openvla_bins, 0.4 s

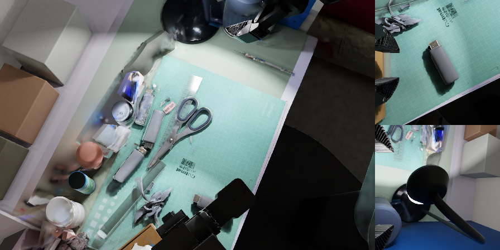R 88 -220 747, -54 0 84, 29 -94 18, 105. L -9 214 795, -2 22 98, 62 77 -16, 39. Camera 878, 0 -23 -97

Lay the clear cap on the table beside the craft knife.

128 128 128 128 128 128 255 146 95 135 141 134 118 87
